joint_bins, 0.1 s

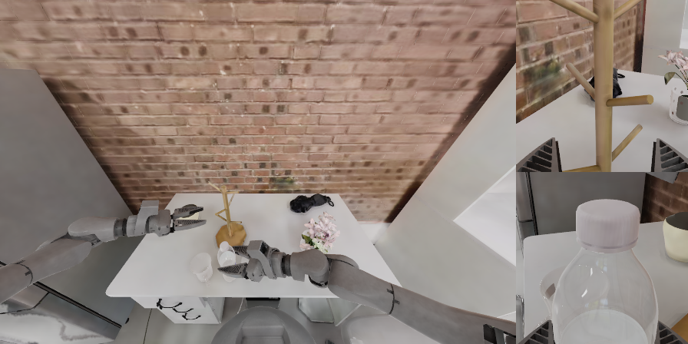R joints -47 -50 -51 -125 25 -19 14, 341 145 130, 28 86 -42, 95 -31 0, 70. L joints 58 72 17 -77 -60 -23 -65, 475 267 226, 41 -87 -27, -90 -43 0, 68. Base. Camera 51 26 721, 84 -1 -54, -1 -100 0

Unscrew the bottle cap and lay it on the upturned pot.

128 128 128 128 128 128 128 62 138 129 115 122 130 133 128 148 128 128 128
